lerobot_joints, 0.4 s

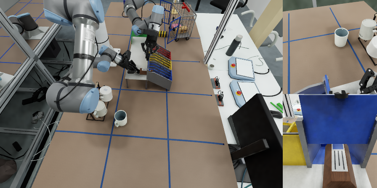R joints 2 -103 129 -72 39 89, 353 -332 164, 79 -1 -62, -1 -100 0, 16. L joints -32 -172 -53 -129 -131 16, 425 -329 311, -18 -62 -77, -96 27 0, 18. Camera 436 -1135 1007, -4 57 -82, 100 7 0
{"right_j1.pos": 1.9, "right_j2.pos": -102.6, "right_j3.pos": 129.0, "right_j4.pos": -71.9, "right_j5.pos": 39.2, "right_j6.pos": 89.4, "right_grip.pos": 19, "left_j1.pos": -31.8, "left_j2.pos": -172.0, "left_j3.pos": -53.0, "left_j4.pos": -128.5, "left_j5.pos": -130.5, "left_j6.pos": 15.7, "left_grip.pos": 20}

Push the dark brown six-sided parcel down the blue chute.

{"right_j1.pos": 6.7, "right_j2.pos": -99.0, "right_j3.pos": 123.1, "right_j4.pos": -64.9, "right_j5.pos": 37.5, "right_j6.pos": 83.6, "right_grip.pos": 19, "left_j1.pos": -32.0, "left_j2.pos": -172.0, "left_j3.pos": -53.0, "left_j4.pos": -128.4, "left_j5.pos": -130.7, "left_j6.pos": 15.8, "left_grip.pos": 0}
